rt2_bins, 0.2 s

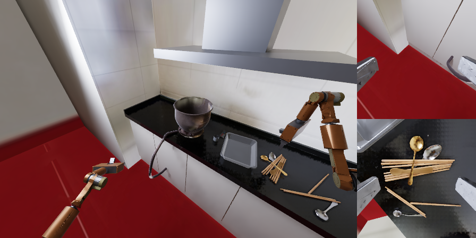R 607 -603 182, -1 -1 -100, 52 -85 0, 84. L 668 448 -89, 76 -2 -65, 1 -100 3, 84. Base. Head 0 34. Camera 117 0 683, 83 0 -56, 0 -100 0

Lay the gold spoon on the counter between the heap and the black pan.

0 128 128 128 128 128 128 1 128 128 128 128 128 128 1 133 130 131 128 128
